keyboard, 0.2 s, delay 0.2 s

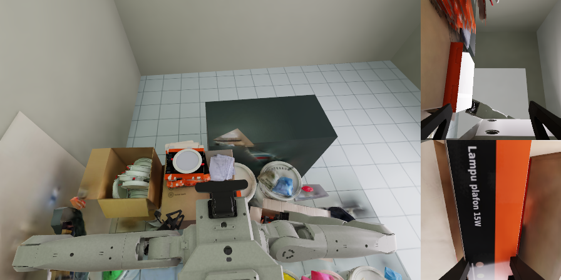R 423 1448 292, 0 100 1, 24 -1 97, 31. L -173 1101 282, 71 0 70, 0 -100 1, 83. Camera 1220, -1 82 57, 100 2 0

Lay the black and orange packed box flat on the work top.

R> d5 r46 s5 x12
